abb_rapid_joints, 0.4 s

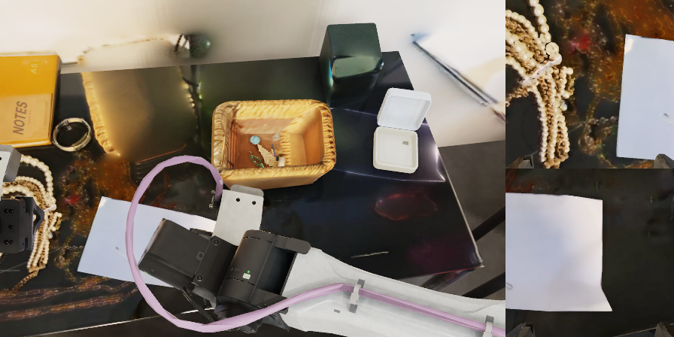R joints 61 78 59 -53 24 73, 200 -31 162, 50 5 -86, -22 -96 -18, 49. L joints 6 67 51 -48 14 12, 278 241 165, 46 -18 -87, -19 -98 11, 50. Camera -13 -18 834, 44 -10 -89, -12 -99 5
T_ROB_R: MoveAbsJ [61.0,78.3,59.3,-53.0,24.5,72.6], vmax, fine, tool0;
T_ROB_R: g_MoveTo 48.6;
T_ROB_L: MoveAbsJ [6.2,66.8,51.3,-47.6,13.7,12.4], vmax, fine, tool0;
T_ROB_L: g_MoveTo 49.6;

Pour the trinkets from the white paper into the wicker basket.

T_ROB_R: MoveAbsJ [61.4,77.0,59.4,-57.8,25.0,73.9], vmax, fine, tool0;
T_ROB_R: g_MoveTo 49.6;
T_ROB_L: MoveAbsJ [6.8,65.9,51.3,-52.1,16.4,16.1], vmax, fine, tool0;
T_ROB_L: g_MoveTo 49.9;
